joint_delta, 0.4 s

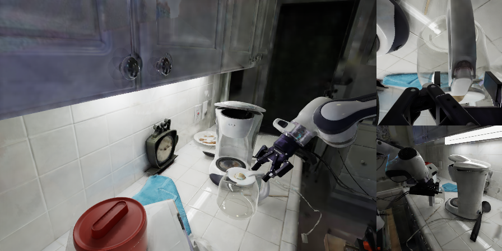R joints 32 -47 -71 -155 -5 145 -74, 417 -148 136, 48 47 -75, -69 72 1, 62. Camera 380 523 550, 41 -84 -36, -89 -46 4

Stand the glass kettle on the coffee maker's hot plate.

R537496466490509546486501
